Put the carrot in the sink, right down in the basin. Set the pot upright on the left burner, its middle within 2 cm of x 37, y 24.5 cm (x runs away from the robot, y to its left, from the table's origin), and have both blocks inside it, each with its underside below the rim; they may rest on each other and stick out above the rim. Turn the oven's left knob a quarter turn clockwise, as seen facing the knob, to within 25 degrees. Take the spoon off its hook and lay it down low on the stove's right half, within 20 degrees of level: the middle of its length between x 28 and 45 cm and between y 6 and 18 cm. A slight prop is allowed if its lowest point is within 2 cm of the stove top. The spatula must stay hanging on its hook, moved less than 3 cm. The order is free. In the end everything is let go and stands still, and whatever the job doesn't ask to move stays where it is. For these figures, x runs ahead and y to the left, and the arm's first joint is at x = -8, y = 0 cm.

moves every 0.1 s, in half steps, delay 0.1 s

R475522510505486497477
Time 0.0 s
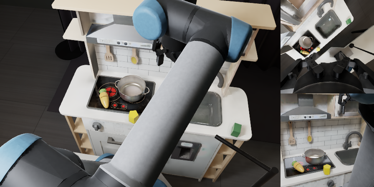C552 R525643380499600496564497423085

R451544521507474496477
R413580533515454491477
R383608546518436488490
R358630554522424485487
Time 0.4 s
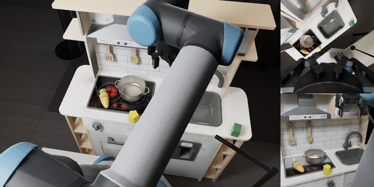C552 R520647382501600499571499429068

R342644559525416484500
R334652561525412484500
R328656559527410482500
R326658559527408482500
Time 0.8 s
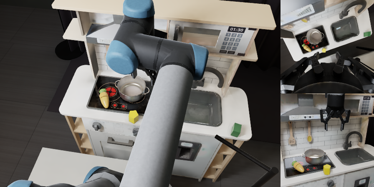C552 R503663390506599511590499456062

R324658558527408482500
R326656557525410482500
R328654557525412482500
R349638550522422485500
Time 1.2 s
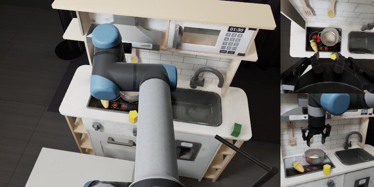C552 R482681398507597525600495493062

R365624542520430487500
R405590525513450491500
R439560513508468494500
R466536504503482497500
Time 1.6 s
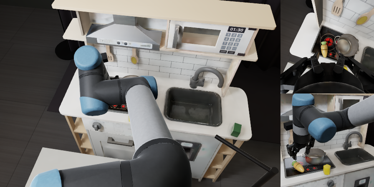C552 R466695404503594535597489521062

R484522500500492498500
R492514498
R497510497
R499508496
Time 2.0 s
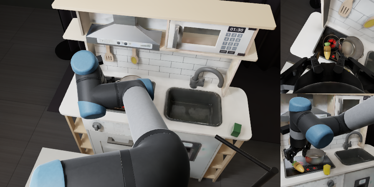C552 R463698405502593537596487526062

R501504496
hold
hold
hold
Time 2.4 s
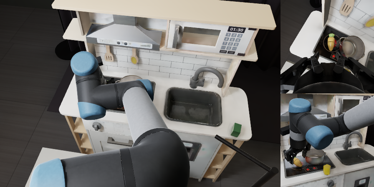C552 R463699405503593536596487526062

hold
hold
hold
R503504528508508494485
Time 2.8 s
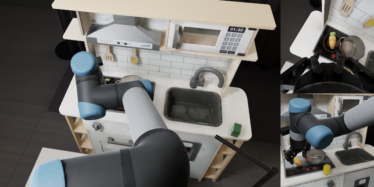C552 R463699404503593536596487526062

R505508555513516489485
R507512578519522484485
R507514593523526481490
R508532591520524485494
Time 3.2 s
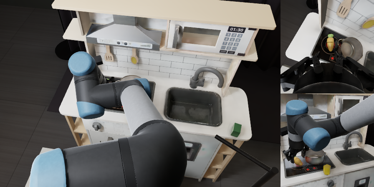C552 R464700409508592539596482521050

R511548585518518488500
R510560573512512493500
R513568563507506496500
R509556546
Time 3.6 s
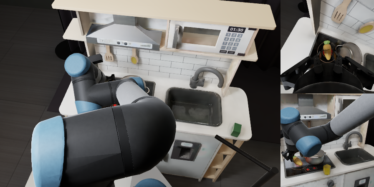C552 R465705419517588545596476511047

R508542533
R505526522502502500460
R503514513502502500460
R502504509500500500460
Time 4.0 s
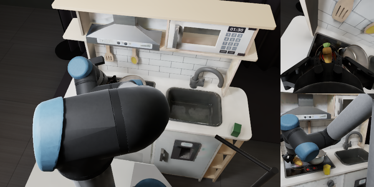C552 R466711423518587545596475510047

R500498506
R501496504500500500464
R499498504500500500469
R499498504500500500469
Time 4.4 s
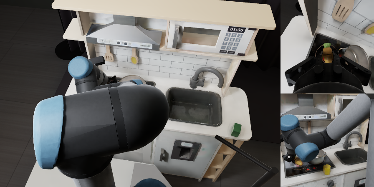C552 R466711424518587545596475510031

R499498504502500500469
R499498504
hold
R500470498
R501444490500504500490
R510422478502510500490
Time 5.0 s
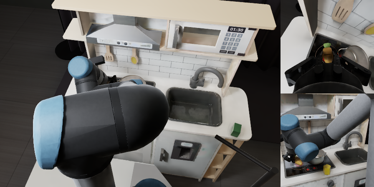C552 R466710424518587546596475510031

R517408465502516499490
R556406450504532499490
R594410438504544499490
R643432433504556499490
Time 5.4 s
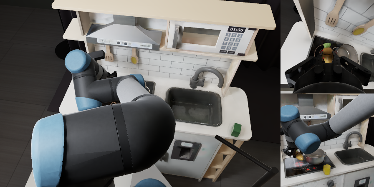C552 R469700421521587545597475503031

R683456431504566501490
R702484438502566500490
R711506443500566500490
R718526448498566501490
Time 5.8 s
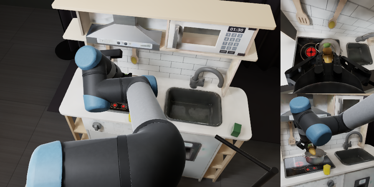C552 R489693414532586540594475479031

R723538450498568501490
R727554453498568501490
R728564455498570501490
R725576459498570501490
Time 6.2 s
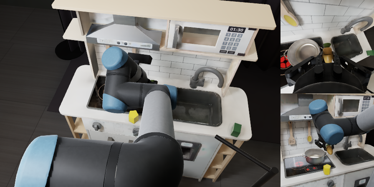C552 R515697408541586530585475454031

R723588460498572501490
R711596465498570501490
R702602469498568501490
R668604475498556501490
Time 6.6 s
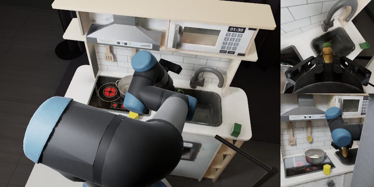C552 R542706404547587516568475431031

R635604479498546501490
R591602484500532502490
R556600490500520502490
R531576493500512500523
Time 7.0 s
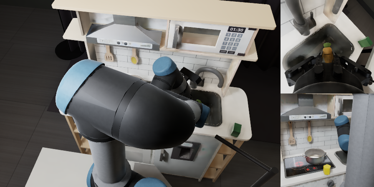C552 R559718402549587505553475419031

R514554495500506500523
R505532495500502500523
R503518497500502500523
R501510496500500500521
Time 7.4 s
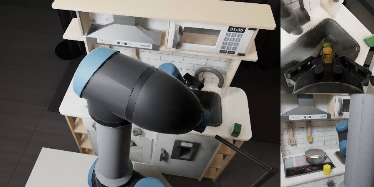C552 R562725402549587504550475417040

R501508496498500500506
R499506496
R499504498
hold
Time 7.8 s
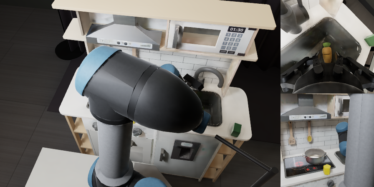C552 R562727402549587504550475417054

hold
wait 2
R495464497
R494430492501500502500
R475412492503502503486
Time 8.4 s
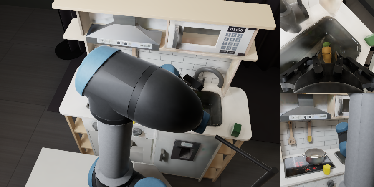C552 R562726401549587503550474417054

R460406494505504503486
R433416497509506504486
R411428500512508503490
R375428503515510506495
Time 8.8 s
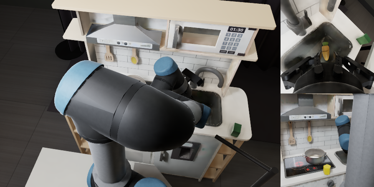C552 R556715400548588504549477416040

R346424504519512507500
R340422504519514507500
R340422502518514509500
R331428506518514509500
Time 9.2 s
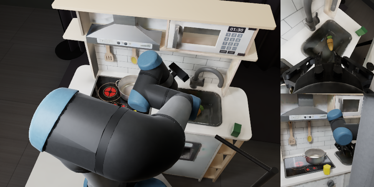C552 R541708401546588507546483413040

R320436510520514509500
R305446518520514509500
R293456525520514509500
R303466526516514508500
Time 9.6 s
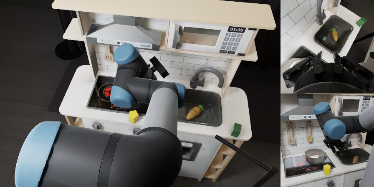C552 R520701402543589512541492409040

R317474527515512508500
R367482520511508505500
R412488513507506504500
R450492508
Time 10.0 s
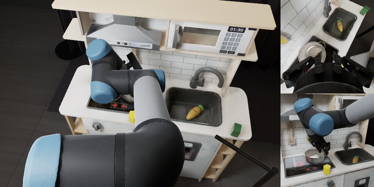C552 R499697405541590515537499407040

R476496504
R489496503
R495498503
hold
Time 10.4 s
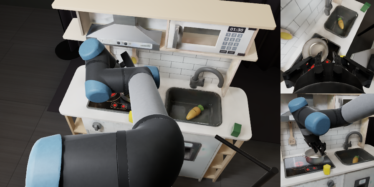C552 R494697405541590516536500407040

hold
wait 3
R515526504
R527550509
R536568513
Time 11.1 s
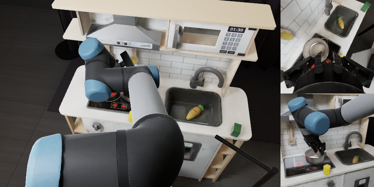C552 R494697406541590516536500407040

R540578514
R532566510
R525550506
R516530502500500500460
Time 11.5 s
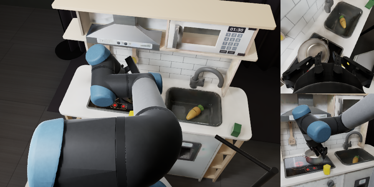C552 R498705408541590516536500407040

R510516501500500500460
R506508500500500500460
R502502499
R502502499500500498471
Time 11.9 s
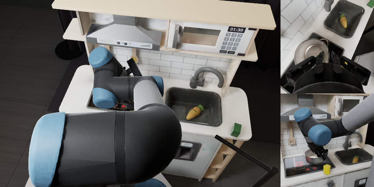C552 R499708408540590516536500407021

R502502499500500498486
R502502499500500498491
R500502498500500500491
R500502498500500500491
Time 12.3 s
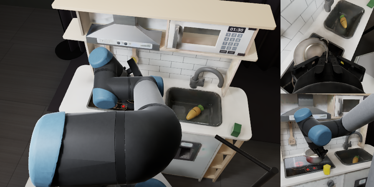C552 R500708408541590516536500407009

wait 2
R494484499498498500491
R488466499
R464464503498488500491
R442466508500480500491
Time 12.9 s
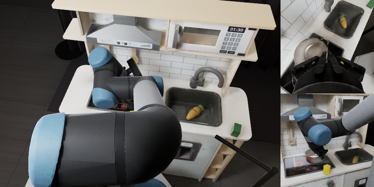C552 R499707408541590516536500407008

R416474514500472500492
R399482515500466500492
R388492517500462500493
R386502518500462500493
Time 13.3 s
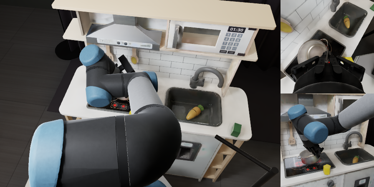C552 R491704409539590520545500411007

R410518514500470502493
R433532512500478502493
R457530507500486502527
R476524504500492500527
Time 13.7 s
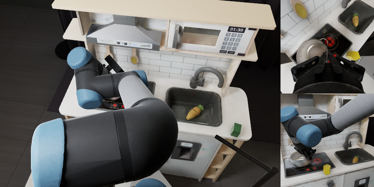C552 R480705411536590525557500417008

R485516502500496500526
R492510500500498500526
R496506499500498500520
R496502499500498500505
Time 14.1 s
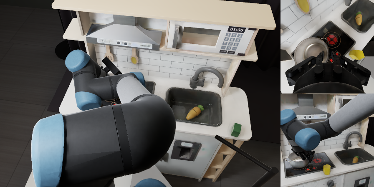C552 R478708411536590526558500419032

hold
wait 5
R499470496
R494440490
R515436483502498499516
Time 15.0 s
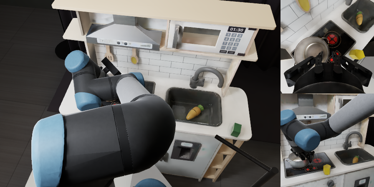C552 R477707411536590526559500419034

R533440475502496499516
R579458465505492495516
R621478457506488493516
R660492446508486492507
